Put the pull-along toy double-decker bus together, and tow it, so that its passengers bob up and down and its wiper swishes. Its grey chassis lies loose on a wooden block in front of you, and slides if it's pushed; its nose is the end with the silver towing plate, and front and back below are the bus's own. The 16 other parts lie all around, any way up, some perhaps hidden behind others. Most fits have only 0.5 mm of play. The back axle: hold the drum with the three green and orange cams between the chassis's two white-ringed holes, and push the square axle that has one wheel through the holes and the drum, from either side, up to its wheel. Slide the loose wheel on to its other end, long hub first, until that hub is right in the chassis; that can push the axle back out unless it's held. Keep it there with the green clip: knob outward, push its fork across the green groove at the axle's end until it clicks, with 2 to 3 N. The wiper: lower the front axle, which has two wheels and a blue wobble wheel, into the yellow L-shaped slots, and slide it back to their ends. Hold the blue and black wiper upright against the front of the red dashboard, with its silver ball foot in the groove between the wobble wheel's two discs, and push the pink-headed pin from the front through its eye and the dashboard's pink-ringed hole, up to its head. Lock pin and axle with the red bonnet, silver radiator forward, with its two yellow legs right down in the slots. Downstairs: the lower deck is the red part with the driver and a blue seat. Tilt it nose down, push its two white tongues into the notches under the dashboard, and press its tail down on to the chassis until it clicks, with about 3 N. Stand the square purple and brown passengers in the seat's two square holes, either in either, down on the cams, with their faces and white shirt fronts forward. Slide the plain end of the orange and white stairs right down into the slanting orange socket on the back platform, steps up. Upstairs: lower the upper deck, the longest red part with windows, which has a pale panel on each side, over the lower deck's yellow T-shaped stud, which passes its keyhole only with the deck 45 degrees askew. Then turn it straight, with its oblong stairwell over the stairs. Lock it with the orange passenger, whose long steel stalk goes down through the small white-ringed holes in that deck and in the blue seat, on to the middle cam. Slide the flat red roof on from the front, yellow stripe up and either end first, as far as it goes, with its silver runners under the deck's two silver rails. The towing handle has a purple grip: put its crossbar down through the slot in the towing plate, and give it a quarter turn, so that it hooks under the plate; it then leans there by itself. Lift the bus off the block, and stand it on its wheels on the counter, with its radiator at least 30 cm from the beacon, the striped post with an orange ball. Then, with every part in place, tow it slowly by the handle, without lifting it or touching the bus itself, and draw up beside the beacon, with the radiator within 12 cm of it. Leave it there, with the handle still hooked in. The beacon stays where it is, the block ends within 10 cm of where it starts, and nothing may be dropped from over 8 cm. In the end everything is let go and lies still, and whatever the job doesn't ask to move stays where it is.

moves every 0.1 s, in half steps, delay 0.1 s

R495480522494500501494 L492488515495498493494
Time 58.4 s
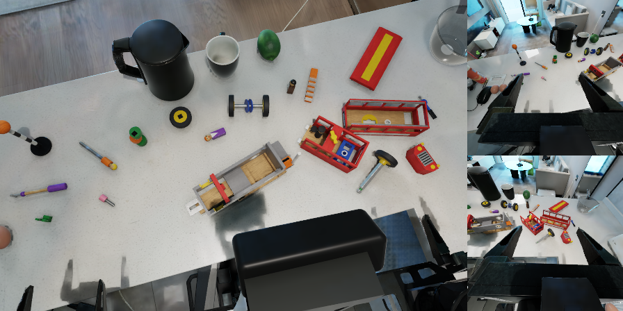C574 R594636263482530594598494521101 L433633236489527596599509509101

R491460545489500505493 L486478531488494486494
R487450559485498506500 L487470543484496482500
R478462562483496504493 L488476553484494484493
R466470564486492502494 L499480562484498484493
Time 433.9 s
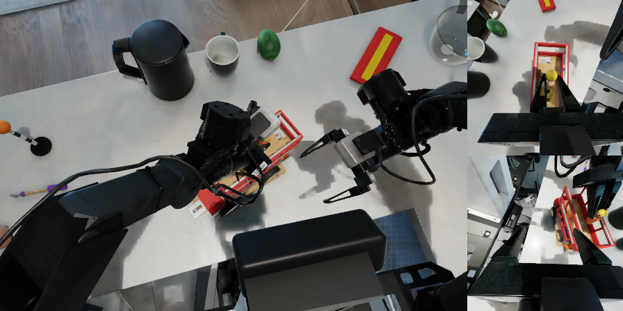C574 R538644280426557466458500591087 L516651300556570545564499423017

L500510502
L500510502
L500512502502500498490
L498514502
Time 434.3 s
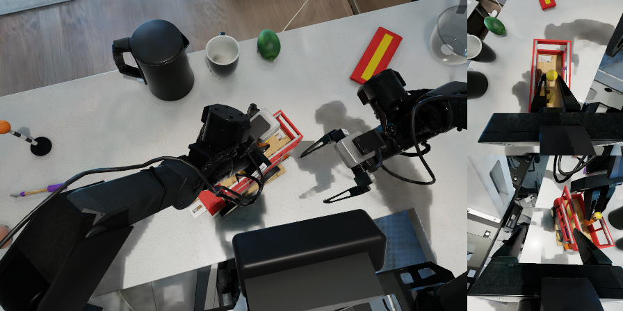C574 R538644280426557466458500591087 L516653300556570545564499423017

L498510502
hold
hold
hold
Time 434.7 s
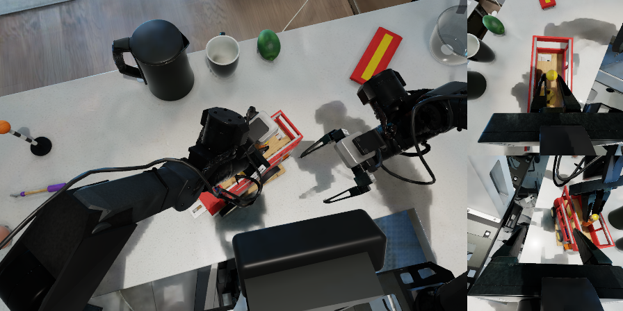C574 R538644280426557466458500591087 L516655300556569545563499423017

L500496502
hold
L504496500500500498490
L510492501
L508494501
L506494501
L504496500
L504496500
L504496500
L504496500
L504496500
L504496500
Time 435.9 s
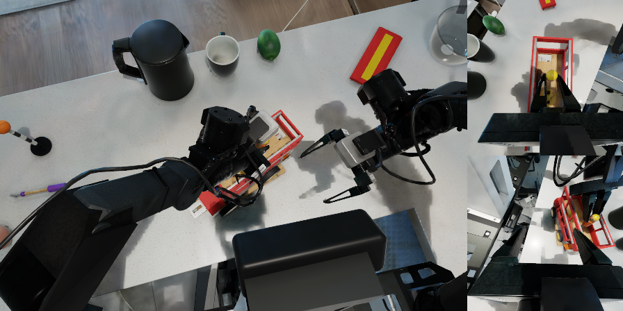C574 R538644280426557466458500591087 L516655300556569545564499423017

L502496500
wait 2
L498502500
L494506501
L496506502
L496506502
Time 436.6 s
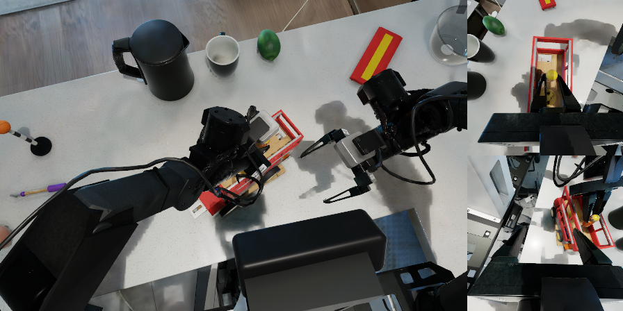C574 R538644280426557466458500591087 L517655300556569545564499423017

L496508500
L496508500
L496510500
L496512500
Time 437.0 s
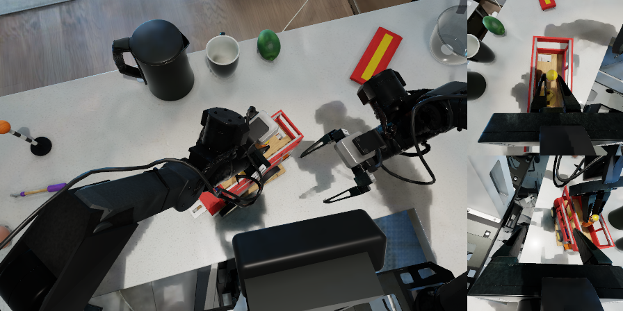C574 R538644280426557466458500591087 L517655300557569546564499423017

L498514500
L498516500
L496516500
L496518500
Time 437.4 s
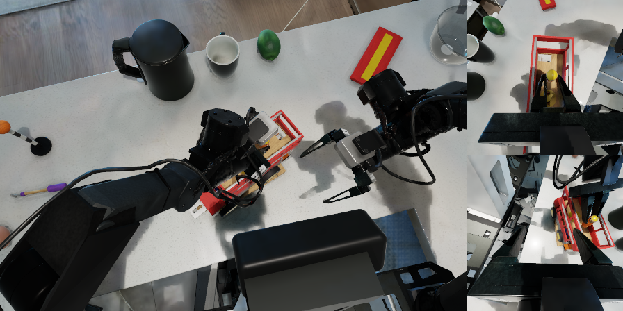C574 R538644280426557466458500591087 L517656300557568546564499423018

L496518498
L496518498
L496518498
L494518497
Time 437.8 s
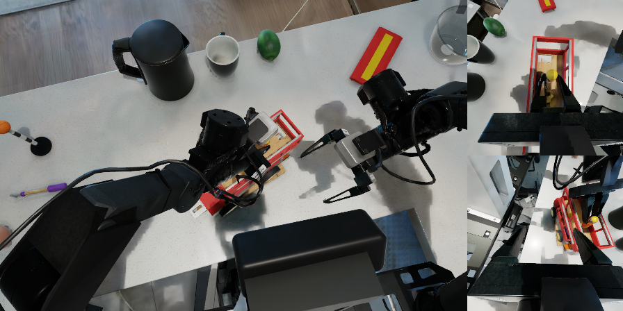C574 R538644280426557466458500591087 L517656300558567547564499423018

L494518497
L494516497
L496514498
L496512498
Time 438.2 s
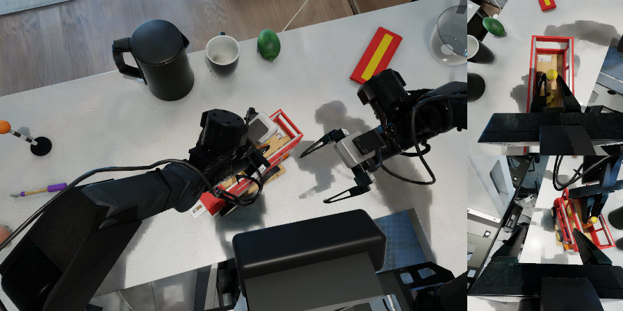C574 R538644280426557466458500591087 L517657300558567546564499423018

L496508498
L496506498
L498506496
L498506496
L498506496
L498504496
L498504498
L498504498
L498504498
L498504498
L498504498
hold
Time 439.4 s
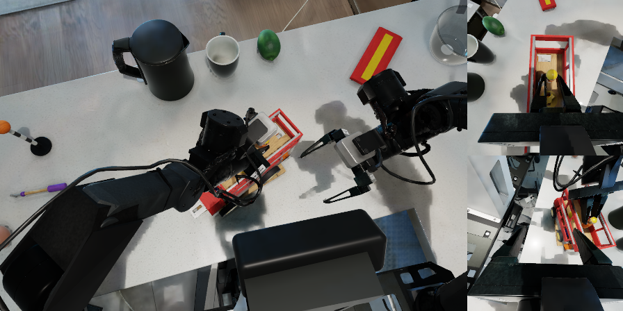C574 R538644280426557466458500591087 L517657300557568546564499423018

hold
L502490502
L504484502
L504486502
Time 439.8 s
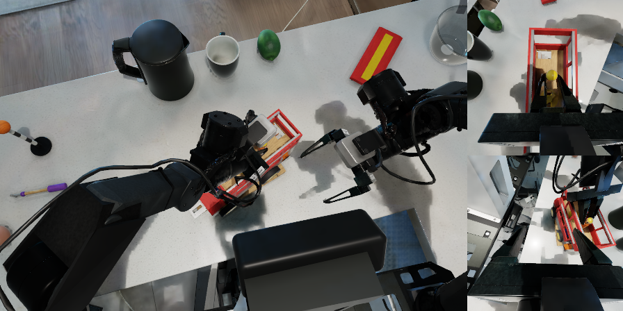C574 R538644280426557466458500591087 L516660300556570545564499423018

R510510517500516502500 L504500500
R520522535500534502500 L506510499502502500490
R529528540502540500500 L504510498
R530528538502540500500 L504506500
R529530540502540500500 L504502500502500500514
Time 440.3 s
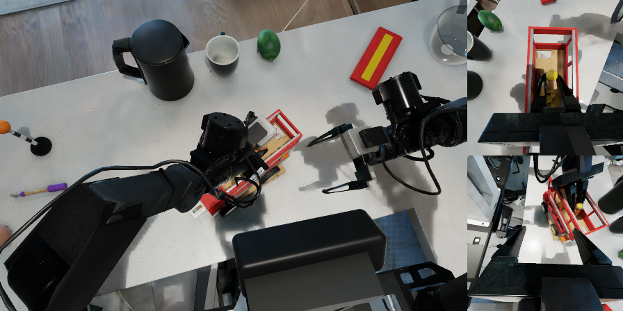C574 R541648286419557483479499598087 L516660300556569545563499423018

R531530540504538500500 L504502500502500500508
R532534538502540500500 L504502500502500500506
R532536538500540500500 L504504500
R530534538502538500500 L487488490
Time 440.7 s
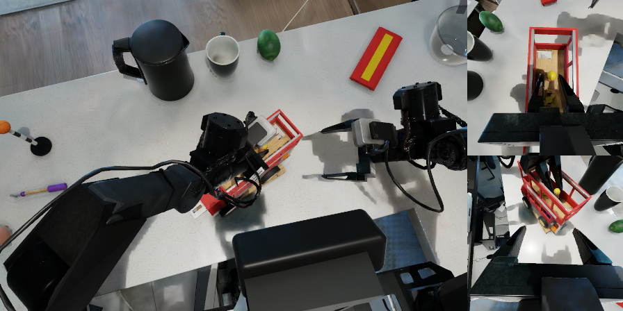C574 R547653295417556507507498600087 L516660300556569546563499423024

R529532540502540500500 L470470480
R530536538500540500500 L461458473498498500500
R530538536500538500500 L462446479
R530538536500538500500 L464444482
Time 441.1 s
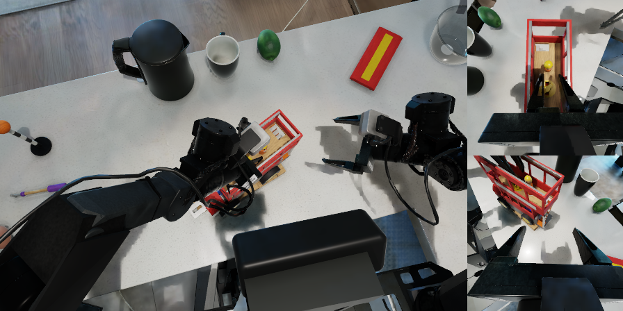C574 R552658303422554531535496594087 L512657295556571544562499422024

R530538536500538500500 L464444484
R528536536498538500500 L474460495
R526536533498538502500 L487476505
R524536533500538502505 L495490507
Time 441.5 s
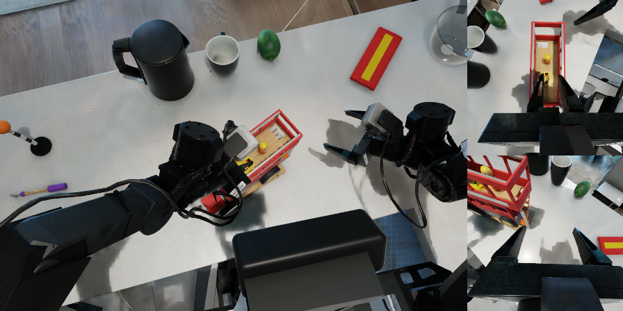C574 R558664312434553552560496580087 L507649291556570544562499422024

R524538533500538500505 L495492507
R522538535500536500500 L497490510
R522534537500536502500 L497490510
R522536537500536502500 L497490508
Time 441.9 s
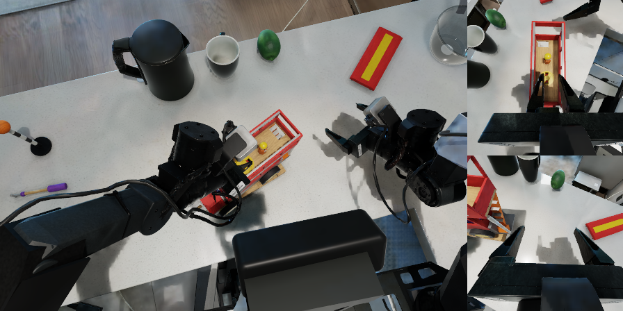C574 R564670320451552570580496560091 L507650291556570544563499422024

R522534537500536502500 L497494506
R522534539500536502500 L500494504
R522534539500536502500 L500496502
R520534539500538502500
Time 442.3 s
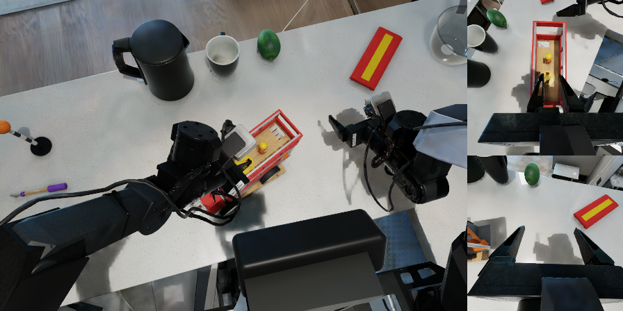C574 R570676327471552581594497535091 L506649291556570544563499422024

R520536537500538500500
R518536536502536500500
R520536537500536502500
R520536539500536502500
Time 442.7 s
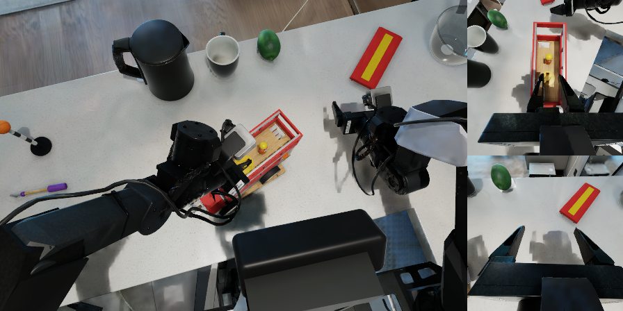C574 R575681335495550586600497507091 L506649291556570545563499422024

R519532541500536500500
R520536539500536500500
R520536539500536502500
R518534536502534502505
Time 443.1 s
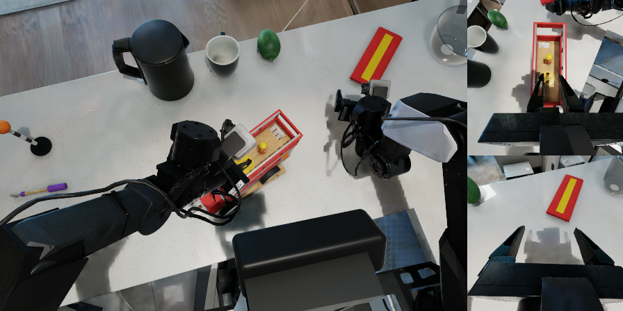C574 R581687343519550585598498479091 L506649291556570545563499423024

R514528532502530500505
R509524525500524500500
R508520521498518500500
R506516517500514500500
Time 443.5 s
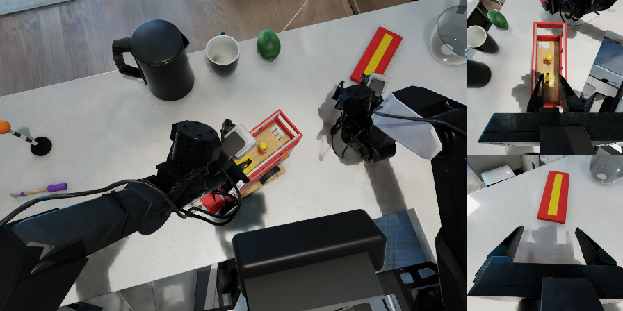C574 R585691349535549580591499460096 L506649291556570545563499423024

R507512513500512500500
R507514509500510500500
R507512509500510500500
R507514509498510500500
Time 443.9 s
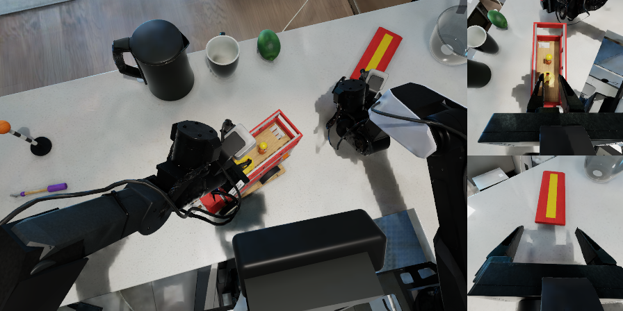C574 R586693352542549577588500452096 L506649291556570545563499423024

R509514509498510500500
R507510507500506500500
R506506503
R502506498
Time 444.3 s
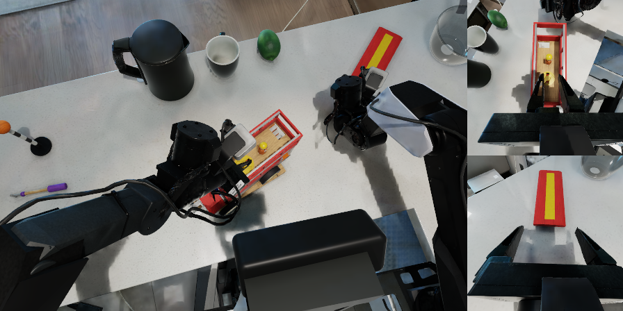C574 R587694353545549575585500448096 L506649291556570545563499423024

R502504498
R500504498
R500504498
R500504498
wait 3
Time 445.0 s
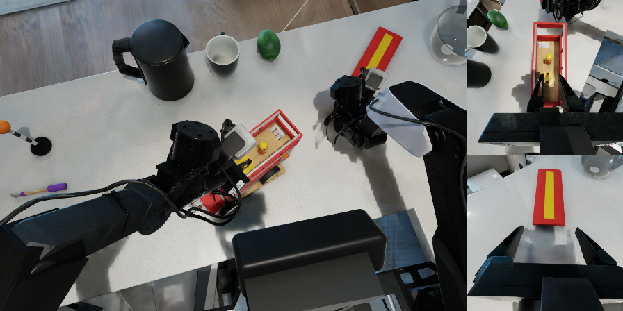C574 R587695353545549574585500448096 L506649291556570545563499423024

hold
R508512515
R517520528
R521524527
R519520522
R514514520
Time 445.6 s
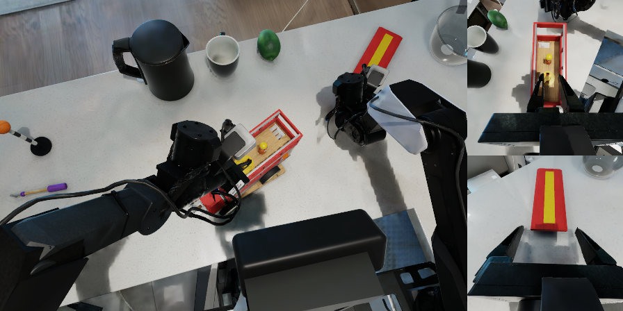C574 R590698358546549574585500447096 L506649291556570545563499423024

R512512518
R510510515
R508510513
R505508509
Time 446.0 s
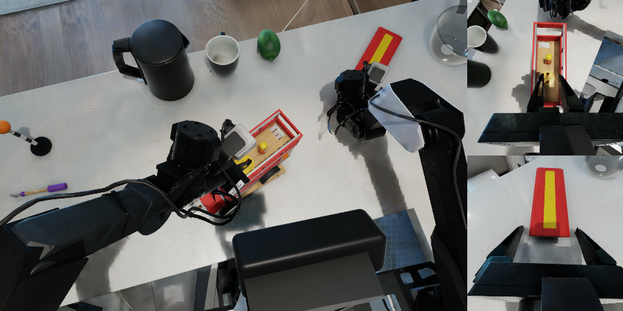C574 R592700361546549574585501447096 L506649291556570545563499423024

R507508509
R507508511
R509508511
R505506507498500500460
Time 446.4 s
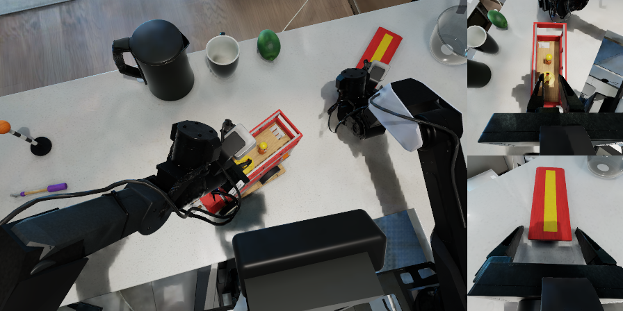C574 R593701362546549574585501447096 L506649291556570545563499423024

R502502502498498500460
R500500500498498500460
R500500500500498500460
R500498502500500500460
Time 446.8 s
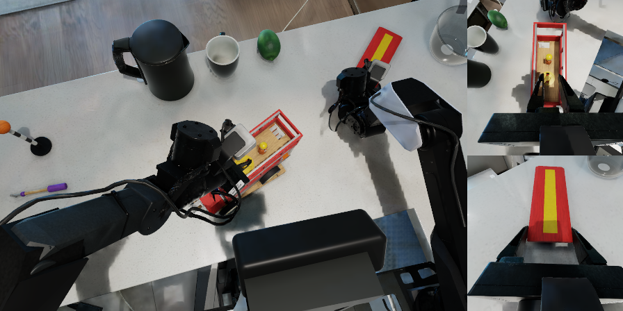C574 R594702363546549574585500447076 L506649291556570545563499423024

R500498502500500500460
hold
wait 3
R501460492496502498490 L491454509497510510531
R502420484494504497490 L480408516494520517531
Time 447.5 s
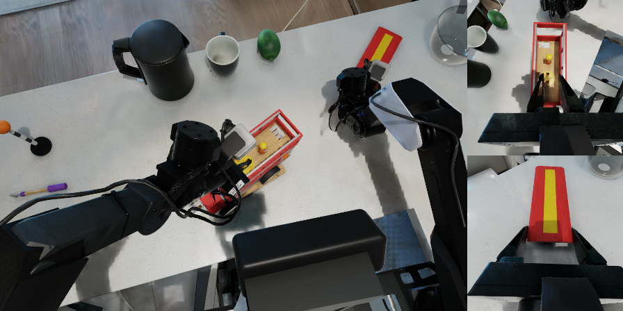C574 R594701362546551573585498447076 L505649290554574540561499420036

R492416479492498497490 L472388517501518510540
R478428485492492497490 L464408502501514506530
R470450480488488497490 L460436481495514509518
R458466485488480501490 L453452474493518511519
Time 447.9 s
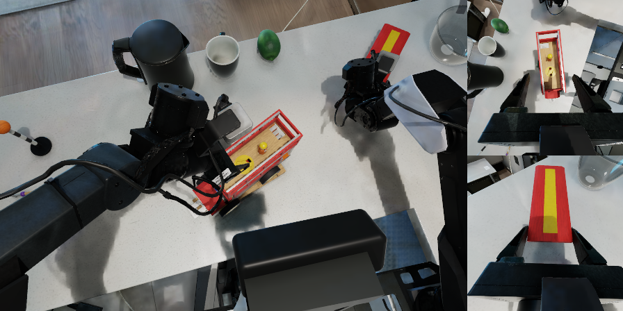C574 R593690358546555570586492449076 L500632291554577534551501414079

R448468496490476503490 L447458469493522511515
R449470502494478503490 L447466471493518511508
R447468504496474503490 L448484468493520511500
R443468503495472505490 L442498461491522511500
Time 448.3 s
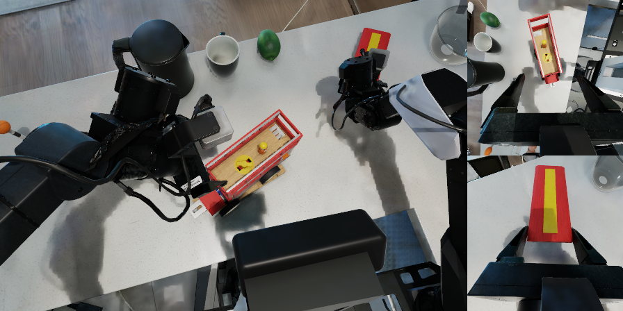C574 R584687355533563570594487467076 L490625283551584519535500406095

R451470502498478504490 L448504466491518509500
R444468497498472504490 L472500485496508503500
R430466494495464505490 L492500497
R423458489495462505490
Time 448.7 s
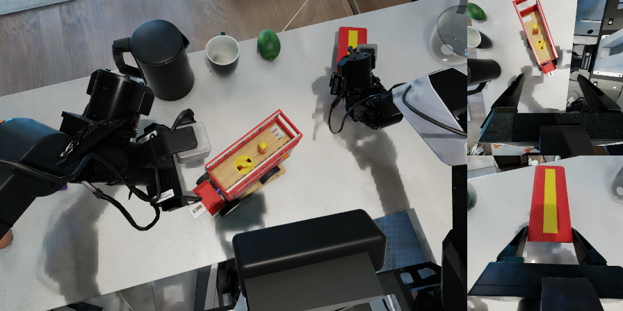C574 R573683354516568571599488489076 L483625279549586512528497404095

R425454487497462506490
R427452483499462506490
R430452479499462506490
R434448480499460506490
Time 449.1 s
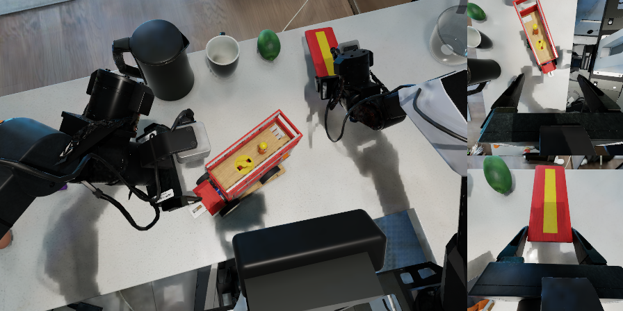C574 R560677350495572570598491516076 L483625279549586512528497404095

R436446482501460506490
R441442487501462506490
R443444489500462504490
R447442492500462504490
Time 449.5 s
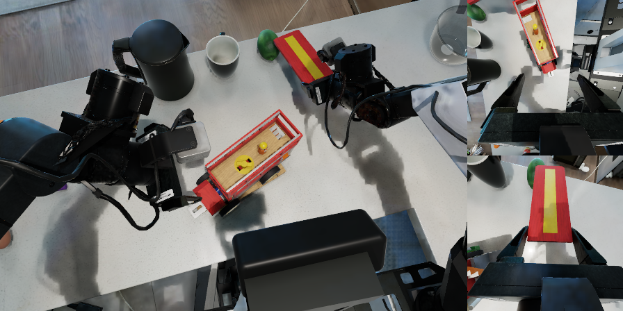C574 R549670345474574562590494544076 L483625279549586512528497404095

R448440494499462506490
R457438493501462506490
R461434491503464506490
R458434481503464508490
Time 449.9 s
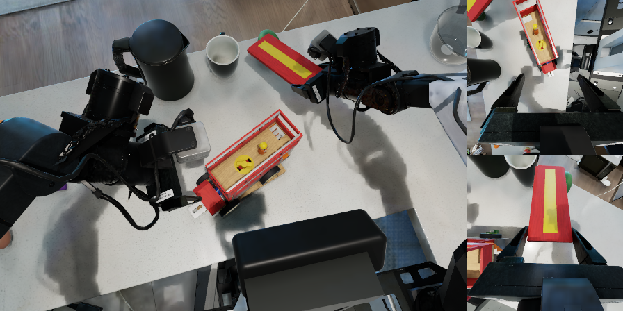C574 R542663342459575551576498565076 L483625279549586512528497404095

R451434472503462510490
R466454482503476506490
R460460477503476506490
R452462464503468508490
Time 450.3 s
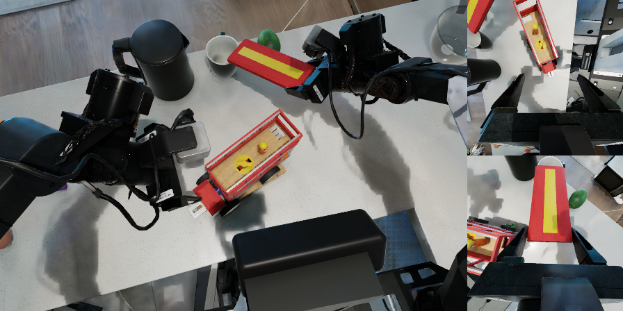C574 R535655337446574540561501579076 L483625279549586512528498404095

R457466471503476508490
R457470471505480509490
R450474460505474509490
R449476456503474508490
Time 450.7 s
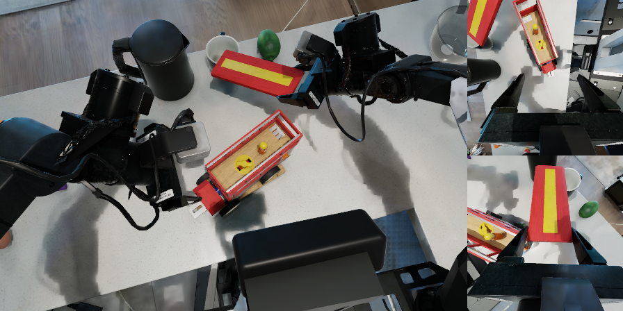C574 R528651331437572530546503589076 L483625279549586512528498404095

R452478450501474508490
R452478446501472510490
R454478446503474510490
R456478444503474510490
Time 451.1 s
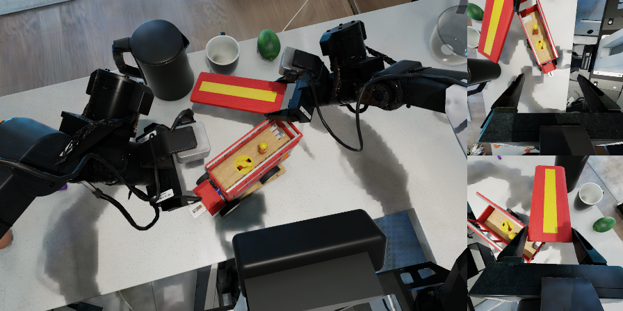C574 R520649321429569517529506596076 L483625279549586512528498404095

R455474440503470512490
R458476445503474512490
R461474443503474512490
R459472437505472513490
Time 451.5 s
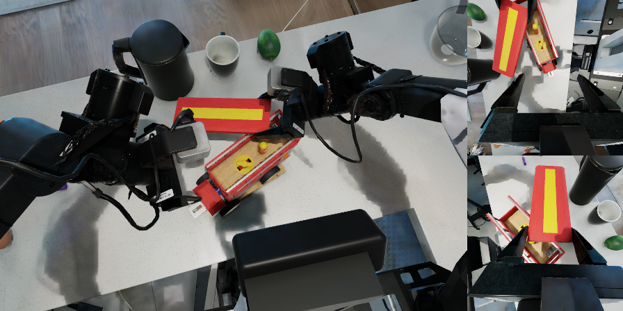C574 R513647310423564504511507599076 L483625279549586512528498404095

R463474441503474512490
R465472439503474512490
R471472440503474512490
R471470440503476512490
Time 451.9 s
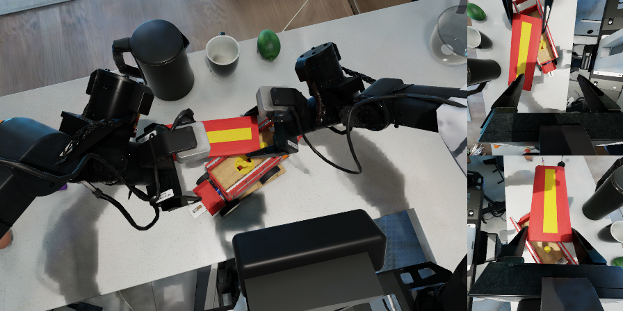C574 R507644299420559490493506600076 L483625279549586512528498404095

R482478464503486508490
R485482470501488508490
R487480470501488508490
R486480468503488508490
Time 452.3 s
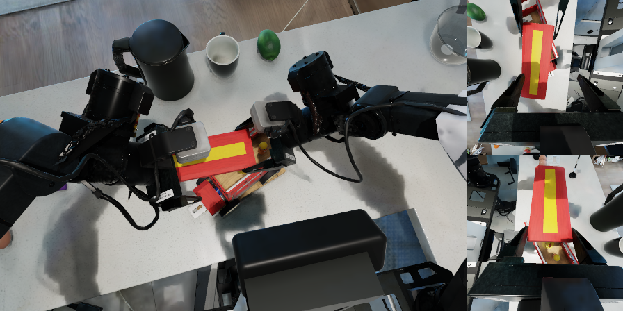C574 R503641291419555481481506598076 L483625279549586512528498404095

R487480472503488508490
R488482478503490508490
R490484483501492506490
R492486483501494506490
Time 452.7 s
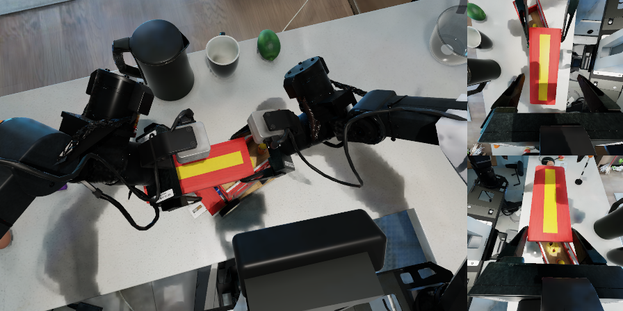C574 R502640287418553477476505597076 L483625279549586512528498404095

R492486483501494506490
R490484485503492508490
R492484487503494506490
R493488493
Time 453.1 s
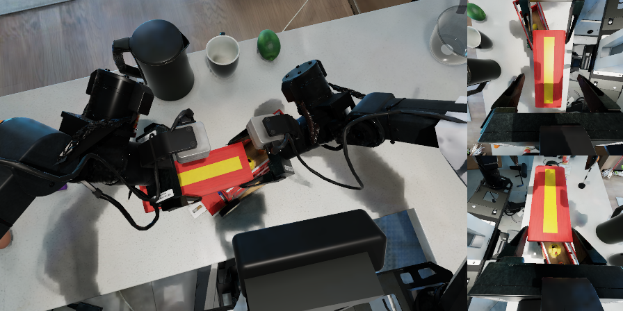C574 R501639285418551474472504596076 L483625279549586512528498404095

R495490495
R496490498
R496490498
R496490500
R496492500
R498494500
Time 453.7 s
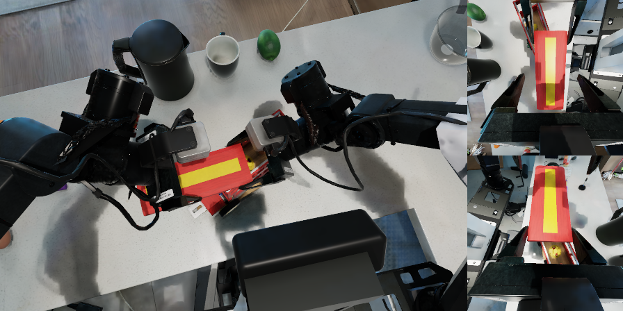C574 R501638284418551473471503596076 L483625279549586512528498404095

R498496500
hold
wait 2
L510518499
L518532500
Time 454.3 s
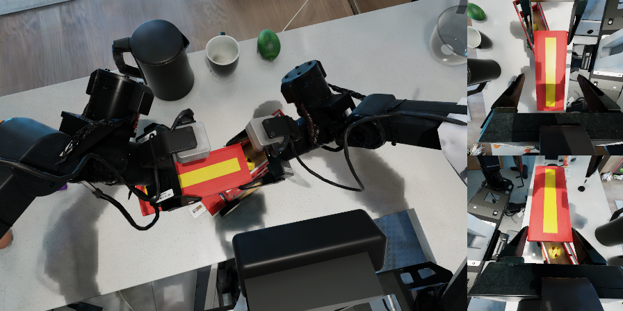C574 R501638284418550474471503596076 L483625279549586513528498404095

L521538494
L517528494
L515524496
L514520500
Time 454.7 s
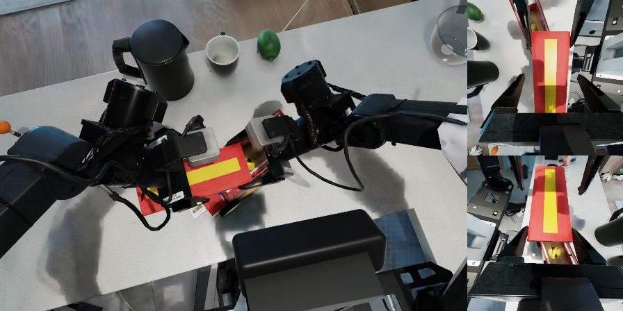C574 R501638284418550474471502596076 L486631279549586513528498404095

L512520499
L510518499
L508514499
L510514499
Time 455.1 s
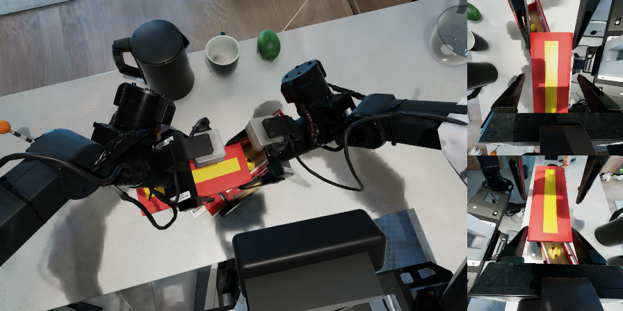C574 R501638284418550474471502596076 L488634279549586513528498404095

L510516499
L510514497
L506510497498500502460
L504504497498500502460
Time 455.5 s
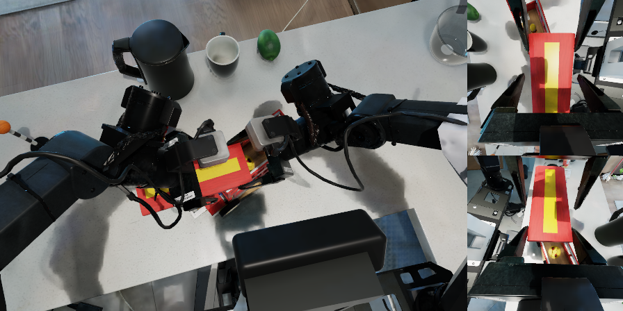C574 R501638284418550474471502596076 L489636280549586513528498404089

L502502498498500500460
L502502498500500500460
L502502498500500500460
L502500498500500500460
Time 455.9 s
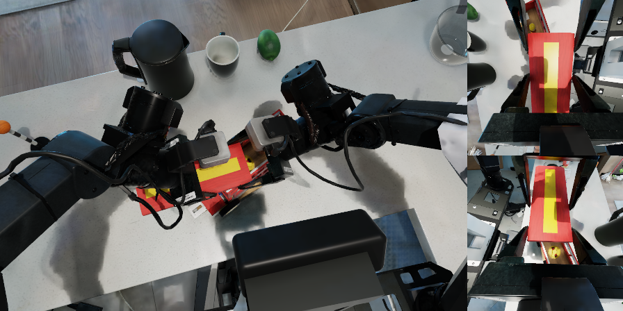C574 R501638284418550474471502596076 L489636280549586512528498404075

hold
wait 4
R500502504498502500514 L502498502
R501502508498502500512 L502496502
R501502508498502500510
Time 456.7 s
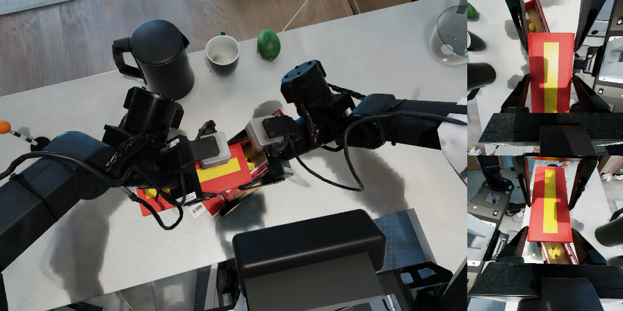C574 R500637284417550473471503596081 L489637279549586512528497404076

R503506506 L500496504
R529492512 L498494504
R552476518502502498500 L498494504
R550476520 L498496504
